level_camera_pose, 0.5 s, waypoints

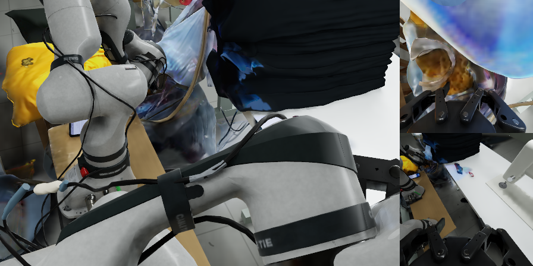R 220 529 346, 12 84 53, 97 0 -23, 89. L -224 1017 1394, 7 91 41, 98 0 -18, 69. Camera 1465, 0 67 75, 100 0 0
R555632337512584553597500477089 L444754599507591541598500482069

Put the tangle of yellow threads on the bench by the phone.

R555632336511583554598500479089 L444756600507591541598500482069
